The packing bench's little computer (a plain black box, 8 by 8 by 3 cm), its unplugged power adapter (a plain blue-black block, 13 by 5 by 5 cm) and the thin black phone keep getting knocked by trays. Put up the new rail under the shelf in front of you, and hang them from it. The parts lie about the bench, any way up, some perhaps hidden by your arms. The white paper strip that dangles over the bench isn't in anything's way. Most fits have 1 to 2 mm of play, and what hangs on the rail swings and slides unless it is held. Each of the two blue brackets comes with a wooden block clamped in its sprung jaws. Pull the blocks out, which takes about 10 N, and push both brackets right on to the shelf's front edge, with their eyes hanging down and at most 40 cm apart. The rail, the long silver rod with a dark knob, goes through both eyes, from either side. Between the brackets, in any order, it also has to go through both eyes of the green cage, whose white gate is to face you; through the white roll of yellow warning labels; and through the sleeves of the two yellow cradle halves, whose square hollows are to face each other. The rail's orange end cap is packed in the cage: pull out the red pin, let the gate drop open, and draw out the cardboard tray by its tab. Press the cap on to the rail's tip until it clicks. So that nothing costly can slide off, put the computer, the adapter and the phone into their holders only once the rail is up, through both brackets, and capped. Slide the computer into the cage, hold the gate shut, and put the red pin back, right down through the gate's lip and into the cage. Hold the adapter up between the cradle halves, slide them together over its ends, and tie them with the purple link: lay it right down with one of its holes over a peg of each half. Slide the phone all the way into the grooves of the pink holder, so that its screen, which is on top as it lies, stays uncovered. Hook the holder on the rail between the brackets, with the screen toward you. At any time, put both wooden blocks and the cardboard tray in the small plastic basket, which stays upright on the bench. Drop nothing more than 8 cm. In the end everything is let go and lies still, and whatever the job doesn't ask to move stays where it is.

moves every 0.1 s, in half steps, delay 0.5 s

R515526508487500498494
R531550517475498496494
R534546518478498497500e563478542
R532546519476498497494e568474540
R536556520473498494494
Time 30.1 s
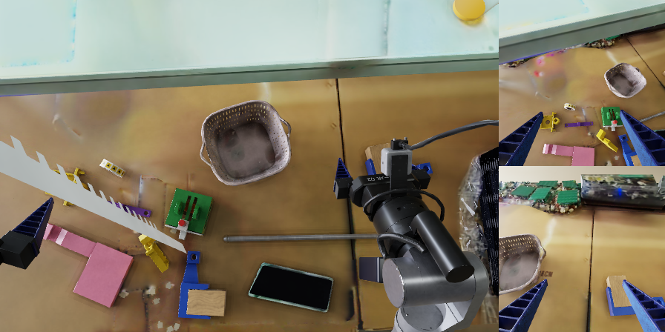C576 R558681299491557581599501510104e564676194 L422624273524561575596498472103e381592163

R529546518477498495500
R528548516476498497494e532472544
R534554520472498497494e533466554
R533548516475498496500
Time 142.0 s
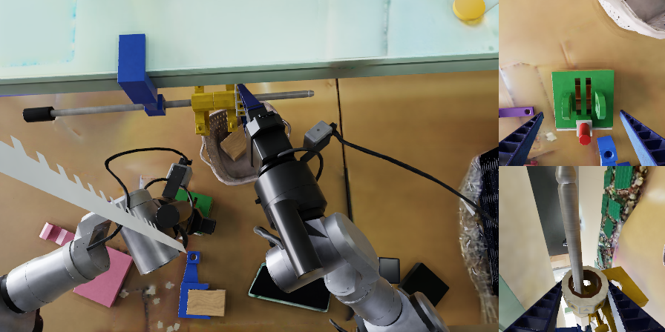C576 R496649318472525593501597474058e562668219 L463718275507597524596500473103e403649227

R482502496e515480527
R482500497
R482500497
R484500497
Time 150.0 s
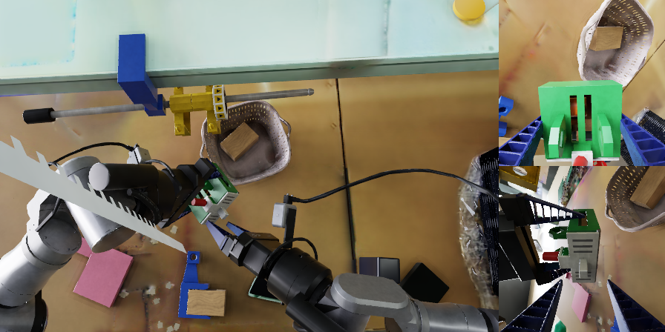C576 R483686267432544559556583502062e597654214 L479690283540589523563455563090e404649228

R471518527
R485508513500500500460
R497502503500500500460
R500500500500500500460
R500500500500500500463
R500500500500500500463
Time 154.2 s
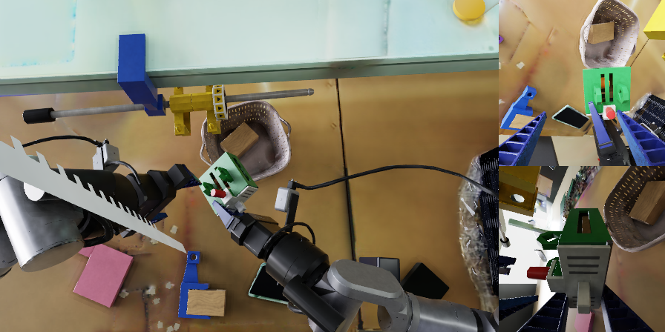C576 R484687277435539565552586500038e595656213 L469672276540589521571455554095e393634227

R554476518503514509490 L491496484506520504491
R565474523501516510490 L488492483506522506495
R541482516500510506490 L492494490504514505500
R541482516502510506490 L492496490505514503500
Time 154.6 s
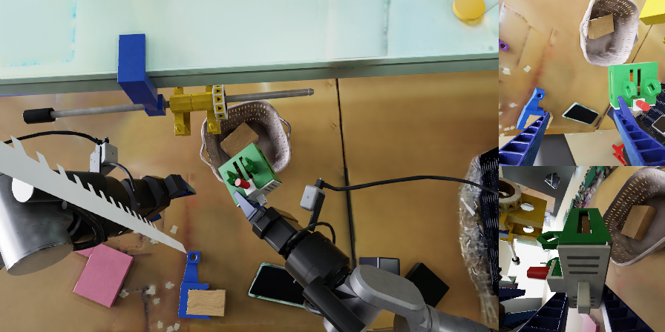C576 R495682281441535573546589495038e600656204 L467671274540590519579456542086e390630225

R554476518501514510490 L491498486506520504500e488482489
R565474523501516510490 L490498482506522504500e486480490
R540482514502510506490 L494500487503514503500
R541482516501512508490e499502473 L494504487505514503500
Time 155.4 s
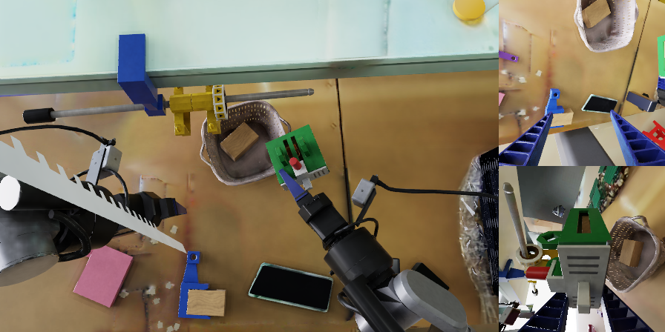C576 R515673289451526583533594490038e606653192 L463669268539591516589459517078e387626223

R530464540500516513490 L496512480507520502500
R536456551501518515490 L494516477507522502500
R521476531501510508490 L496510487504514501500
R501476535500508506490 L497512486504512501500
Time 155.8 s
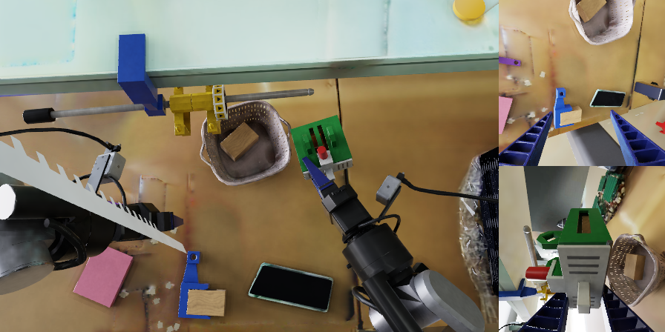C576 R526668294458522588525596487038e607653186 L462670265539591514592460502078e385625220

R487468549497510511490 L497518480507518502500
R481458557498510513490 L496522474507522502500
R487476538498506507490 L497514484504514501500
R494492515e483514512 L497524478506520500500
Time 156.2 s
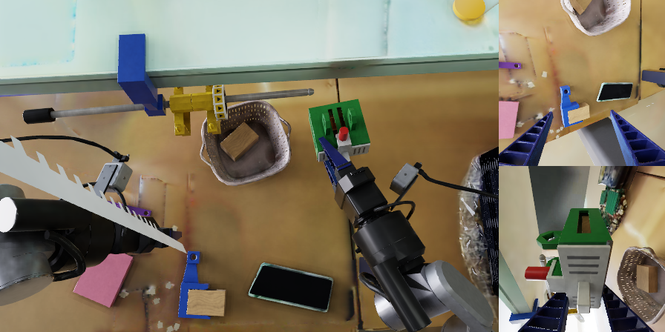C576 R532661301465519592515598485038e606654190 L461672261540591513591461488078e384626217

R499504503e489512497 L497538465513532500500
R503504501 L497548454513534500500
R503504501 L499550454513532500500
R502504499 L501554453511532501500
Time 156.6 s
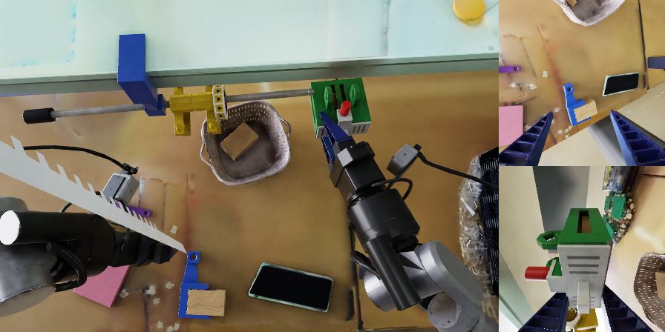C576 R531654310471518594507598483038e601657198 L460676257541591512590463475078e382627213

R502504499 L503554453510534499500
L507554451510536499500
L508554453511534501500
L512550454509534501500
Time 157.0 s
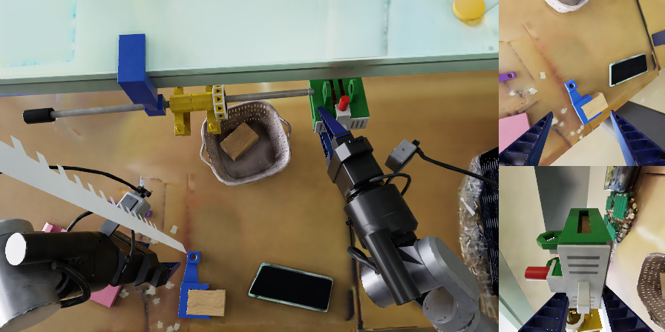C576 R530654311471518594506598483038e599658199 L459684250543590511581467452078e380629206

L515548455509534501500
L521546461509534503500
L525544462508534506500
L529538467509536508500
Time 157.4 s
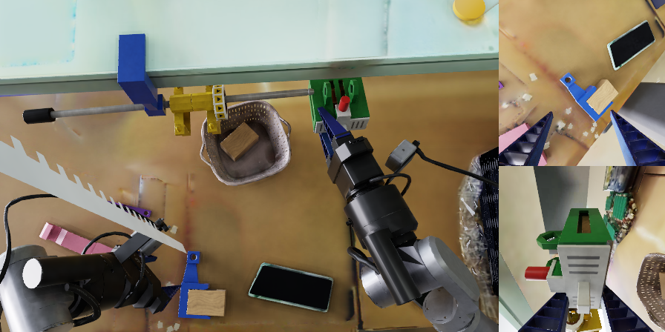C576 R530654311471518594506598483038e599658199 L459695242545589508566473430078e379632198

L532534470509536508500
L540530476509536509500
L545530477508534512500
L544524481508532510500
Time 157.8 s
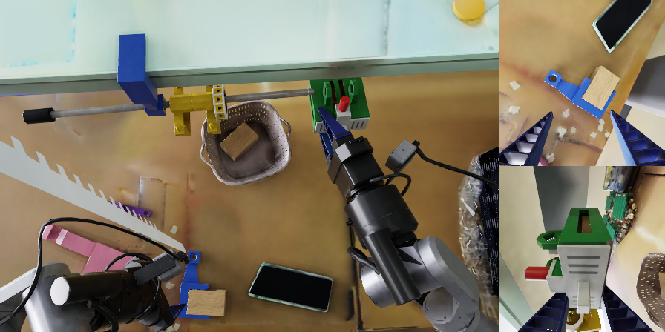C576 R530654311471518594507598483038e599658199 L462705234544590504547481414078e381637196

L535520484507528508500
L526518489506522506500
L515510493501512504500
L511508494501508504500
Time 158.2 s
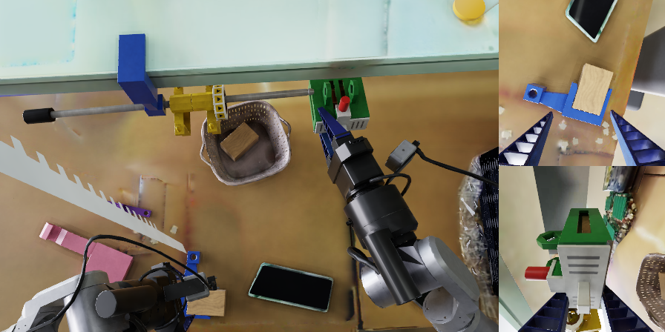C576 R530654311471518594507598483038e599658199 L469712229537593500524490403078e387646201

L513510496504510505500
L515510493503510503500
L511508496501508504500
L509508495501508504500
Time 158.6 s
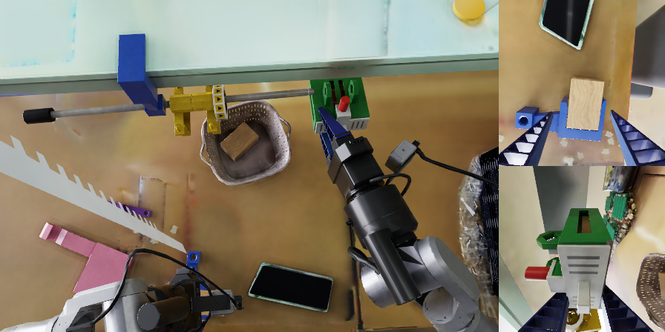C576 R530654311471518594507598483038e599658199 L475716226532595498507496400078e395654207

L509506497503508503500
L509508495501506504500e509498522
L509506497501506502500e508494525
L506506498501506502500
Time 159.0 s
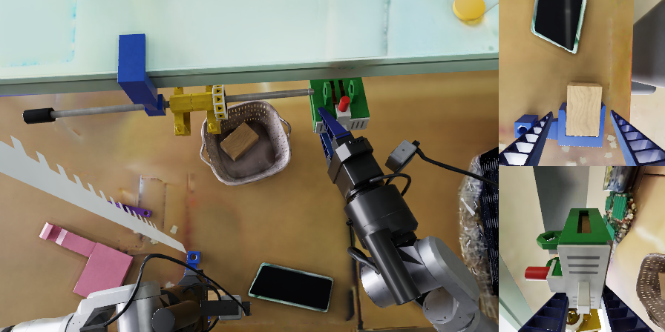C576 R530654311471518594507598483038e599658199 L478718225529596498500498400078e398656210

L502504499
hold
hold
hold
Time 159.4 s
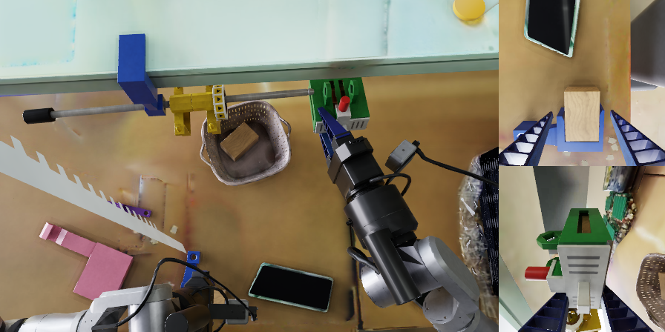C576 R530654311471518594507598483038e599658199 L480719224527596498496499400078e401657213

hold
R489498499501502502490
R480498498501504502490
R473498496
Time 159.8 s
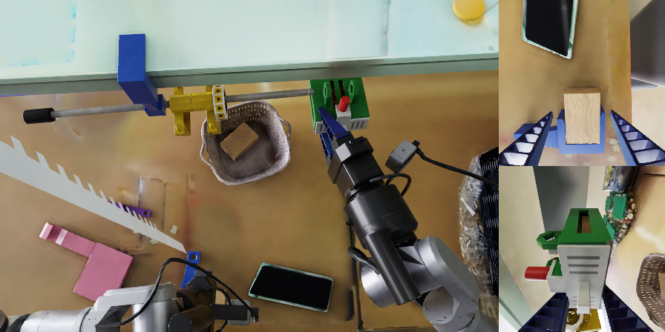C576 R530654311471518594507598483038e599659199 L480719224526597498494500400078e402657214

R472496497
R470496497
R468498498
R461498496
R459502497
R459502497e456524508
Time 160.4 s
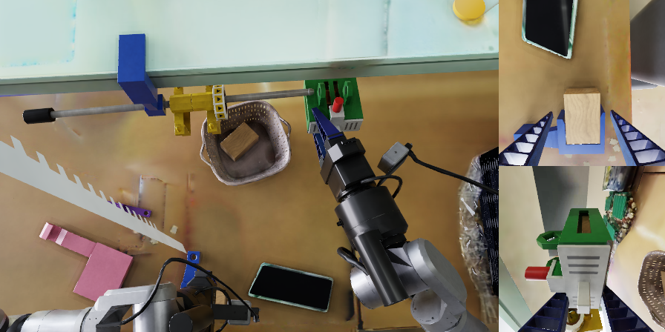C576 R528655311473518595505598483038e596661200 L480719224526597498494499400078e402657214

R466502499e460520505
R472500499
R485500499
R487500498
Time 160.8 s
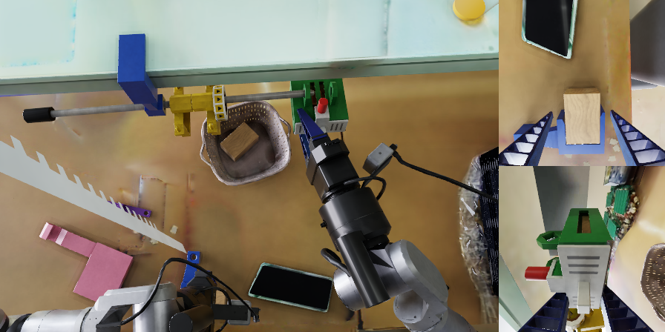C576 R520654311473518595505598483038e589665203 L480719224526597498494499400078e402657214

R487500498
R485500499
R485500499
R485500499
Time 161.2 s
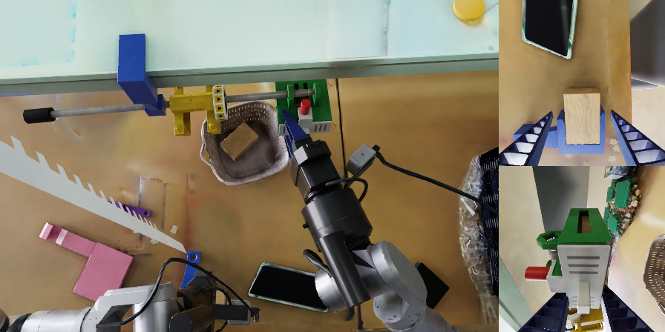C576 R514655310472518594505598483038e583668204 L480719224526597498494499400078e402657214

R485500499
R489500499
R494500500
hold
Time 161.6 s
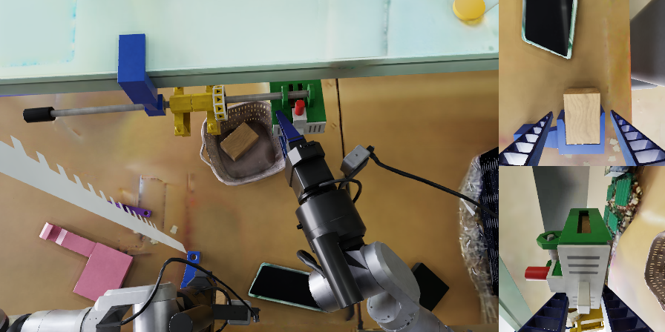C576 R512655310472518594505598483038e581669204 L480719224526597498494499400078e402657214

hold
hold
R498506501508502504490 L508526497
R497514503513502508490 L518554496
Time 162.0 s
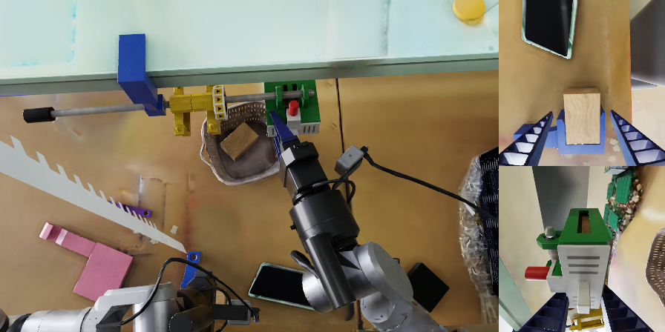C576 R510655310472518594505598483038e579670205 L480719224526597498494499400078e402657214

R497524503514500510490 L515554493
R497524505515500508490 L509544497
R499526504513500508490 L504524499500500500460
R501526504513500508490 L501508497500500500460
R503518503508500506519 L501484502500500500460
R505512503499500503519 L501468504500500500460
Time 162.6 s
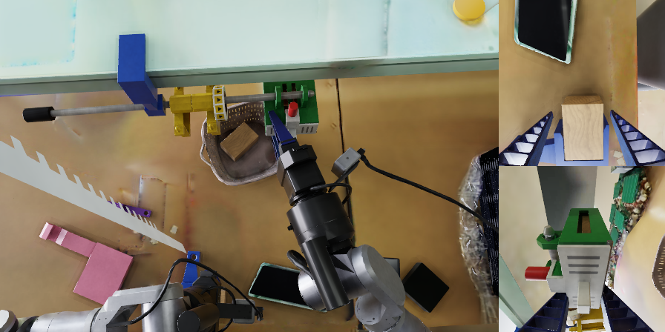C576 R509656311472509596501600491038e576672200 L482726224526597498493500400078e404659213

R510502480498502501516 L504458513503500497460
R514500460 L504462518503500497460
R513504456 L501468516
R506502475 L502480512
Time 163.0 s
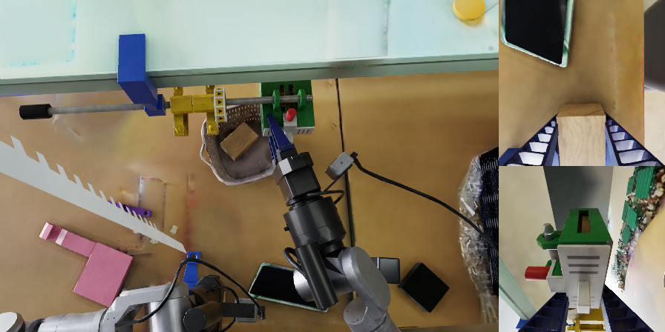C576 R508658311472497596496600502038e571675192 L483730224526597498493499400054e405661212

R503502478 L500492506e497488516
R505502477e516494480 L499496503e496488514
R505504477e517494482
R504502482
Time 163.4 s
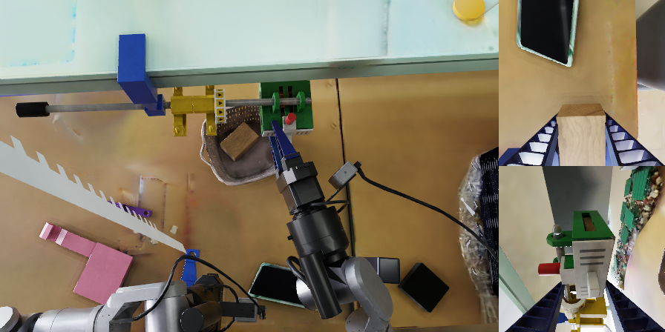C576 R510660307472497596495600502055e571675186 L483723225526597497493499400054e405659215

R503502484
R504502486
R502502487
R503502489
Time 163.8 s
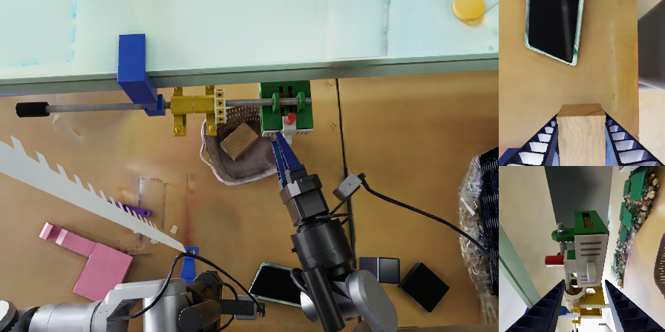C576 R512660303473497596495600502055e572675181 L483722226526597498493500400054e404658217

R503500489 Le499494511
R503500489 Le500492513
R500500494
hold
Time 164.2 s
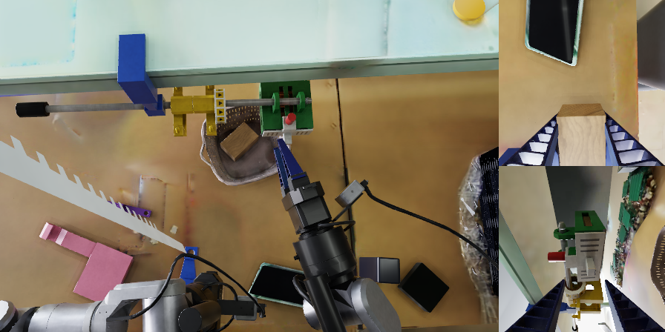C576 R512660300473497596495600502055e574674178 L483721226526597498493500400054e404658217

hold
hold
R489498487502490487500 L486496515499486496490
R481494475504480475500 L472492530497470491490
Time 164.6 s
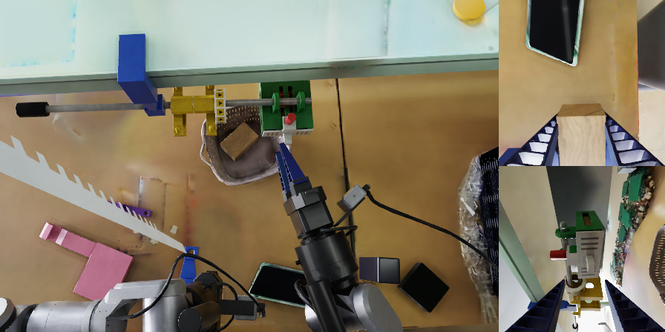C576 R513660298473497596495600502055e575673177 L483721226526596498493500400054e403656218

R478488472505478471500 L463490540499464490490
R478490472503478472500 L464488537501464489490
R479496467504478473500 L463486535500464487490
R480504465504478473500 L463488535498466488490
R482516460501476472500 L466488539496466489490
R484522457504476473500 L469488540496464489490
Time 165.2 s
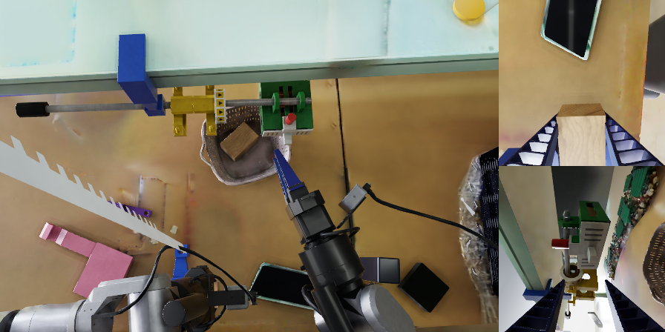C576 R511660294464500593507600503055e584670180 L479720230530595501507499400054e398653215

R487530454504474473500e545452515 L472488543496464489490
R486536452500474475500 L476488542496466489490
R487536454500476475500 L479488545496466489490
R485538454502474474500 L483486544494466487490
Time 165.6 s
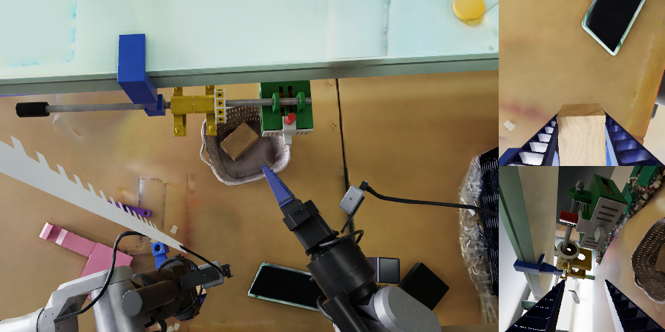C576 R507661287450507586527596508055e599660188 L473717238538592509532496405054e389647207

R484540457502474474500 L486486547493466485490
R483544461502476474500 L489486548493466485490
R482548464502476474500 L491484547494466487490
R481552468501476472500 L495482548493466485490
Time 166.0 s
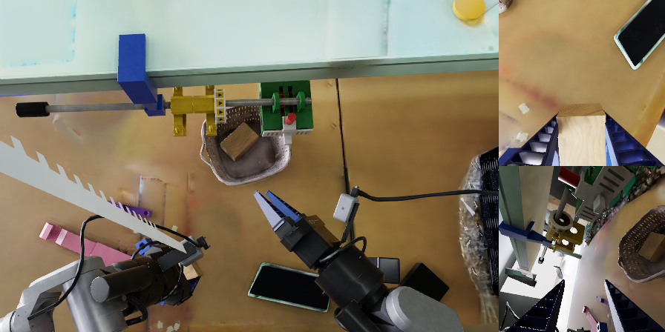C576 R504667278437517576543589516055e609649193 L468714246543589516554489417054e385642202

R480554473503478472500 L499482547491466484490
R480554473504478473500 L498484545491466486490
R488532483501486485500 L500484544493468485490
R497510497501496496500 L501484542492468484490
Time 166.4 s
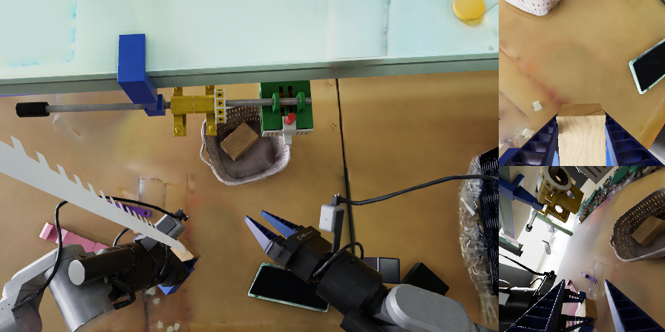C576 R501675270429527565554580526055e613641200 L467711254548585522569479431054e384641201

R501504502 L504484539492468484490
R503504501 L506484538492468484490
L508484535492468484490
L509484533491468484490
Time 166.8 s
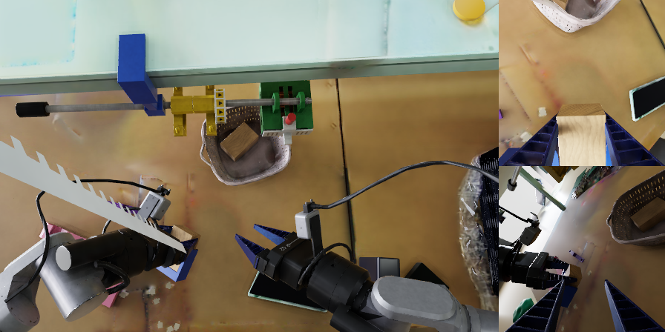C576 R496686263425541552563567538055e612636211 L467707264551581529582465454054e385643200

L511484528490468482490
L512484530492470482490
L515486527492470482490
L515486525492468482490
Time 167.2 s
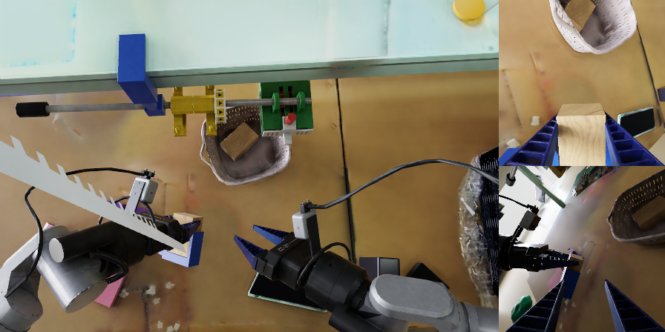C576 R496687262425542552564567539056e612635212 L468704271553577537585453477054e387647200

L518484522492470482490
L520482521492470482490
L517484520492472484490
L516486516496478487490
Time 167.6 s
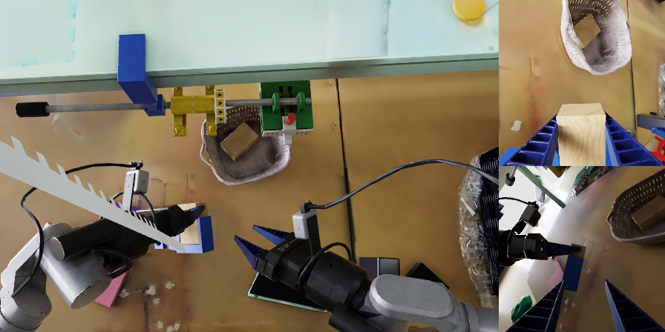C576 R496687262425542552564566539056e612635212 L471700277553573543581441500054e391652199

L511490513496482489490
L506494506497490492490
L504496507499492496490
L505494509496490495490
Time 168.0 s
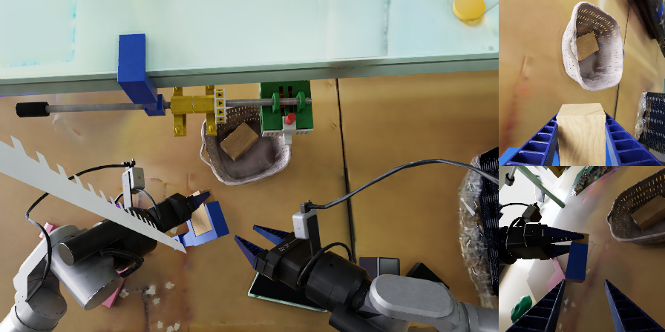C576 R496687262425542552564566539056e612635212 L475697282552569551569432522054e396658198

L507492508497490492490
L505492509498490494490
L506494506498490494490
L507492508498490494490
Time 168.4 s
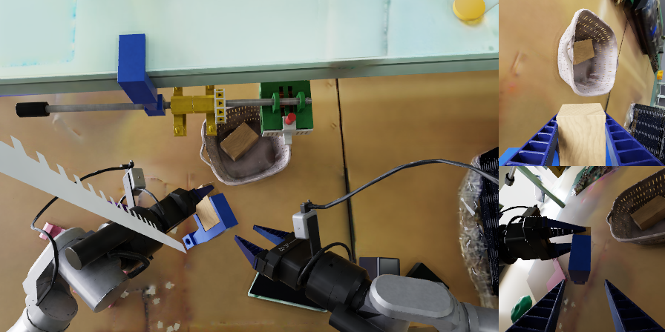C576 R496687262425542552564566539056e612635212 L477696284550567555562428531054e400662197

L504496505499494496490
L501496504
hold
hold
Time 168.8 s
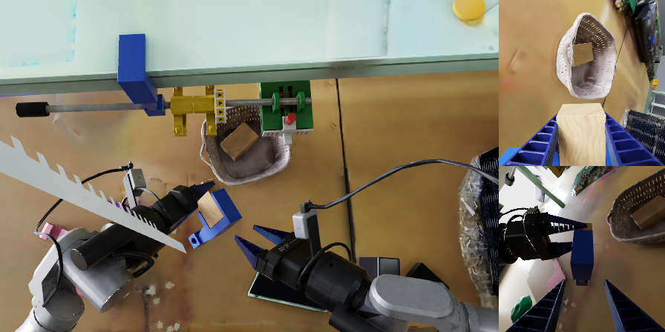C576 R496687262425542552564566539056e612635212 L478695285549566557556426538054e403664197

hold
hold
hold
hold
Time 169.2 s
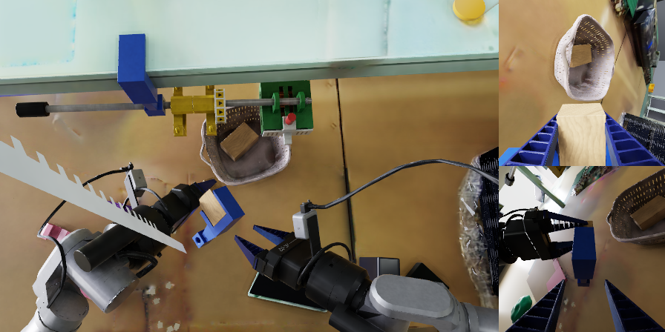C576 R496687262425542552564566539056e611636213 L479694286548566558553426540054e404665197

hold
R478512516
R455526530498502501500
R463520523
R476516516
R475516519
R483510512500500500460
R495504504500500500460
R497502499500500500460
R500502500499502498465
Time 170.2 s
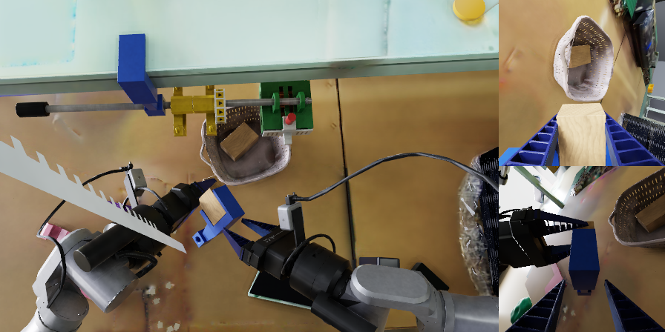C576 R490691267426542552564567538056e606641217 L479694286548566558553425540054e405665197

R500502500499502498465
R500502500500500500465
R508502487 L493502511
R516500478 L486502522
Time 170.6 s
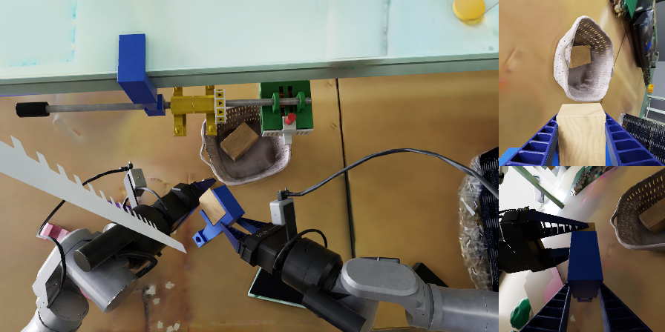C576 R487692269425541552564567538036e603643219 L479694286548566558553425540054e405665197

R516500473 L476502529
R508502478 L473502526
R504500480 L476504523
R506500479 L475502525
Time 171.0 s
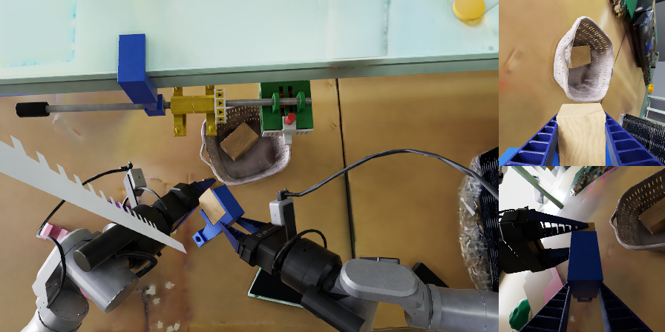C576 R487692269426542553564567538036e603643219 L479694286549566558553425540054e405665198

R504500482 L481502519
R501498485 L489502512
R502496487 L489502512
R503494489 L489504510
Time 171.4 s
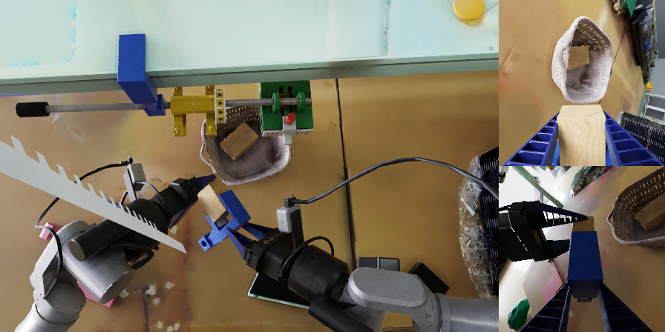C576 R490692266426542553565566538036e606643216 L479694288550565556553425540054e404665199

R501494489 L489506510
R501494491 L491506509
R501496496 L493506504
R497494499 L494506502
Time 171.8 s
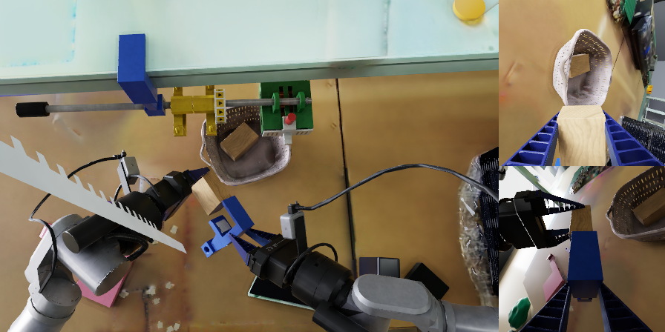C576 R492693263426542553565566538036e607642213 L475694292549565558553425540054e403664201

R496494499 L494504500
R496494499 L494504500
R496494499 L494504500
R496494499 L496506499
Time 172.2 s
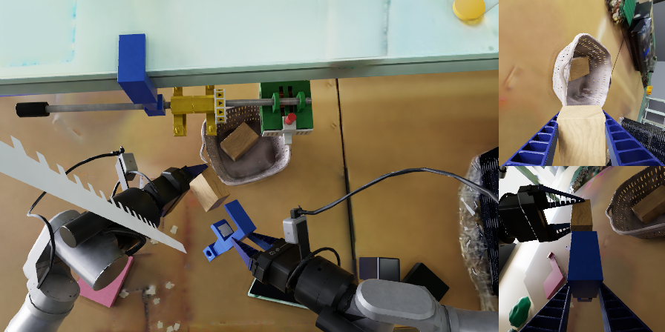C576 R493693261426542553565566537036e608642212 L474694294549565558553425539054e403663202

R496494499 L496506499
R497494499 L496504501
R498496501 L496504501
L496504499
L496504499
L496504499
L497504499
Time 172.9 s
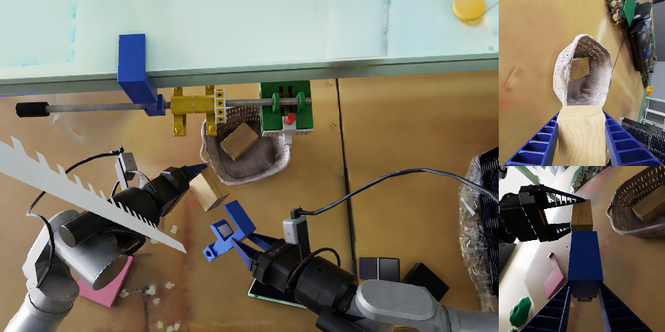C576 R493692261426542552564567538036e608642212 L474694294549565558553425540054e403663202

L497504499
L498504501
L498504501
L497504499
L497504499
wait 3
R526494515497506491490 L525502487503496497490
R551486532494512481490 L551502477507494496490
R556478534495512478490 L573500465508496493490
R529484518498506488490 L544500479504496494490
R530484520500506487490 L532504508503498495490
R548480530498510482490 L537510530503498495490
R557474538497512480490 L537514540503496495490
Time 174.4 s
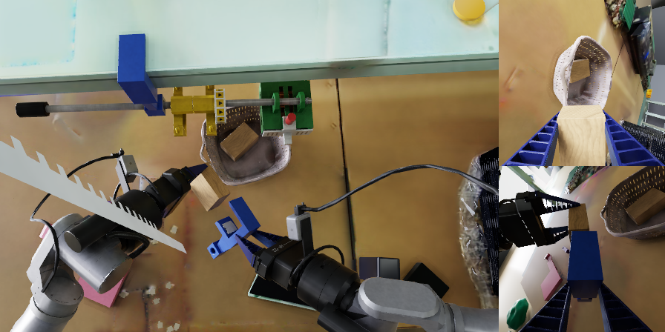C576 R497692263430547554569564533036e609639213 L476694293547564561552424540054e405665200

R552468535499512479490 L530514547503496495490
R551460534501512477490 L527514550
R546460529499512479490 L523512549501496497490
R544454530501512478490e493466517 L523512549
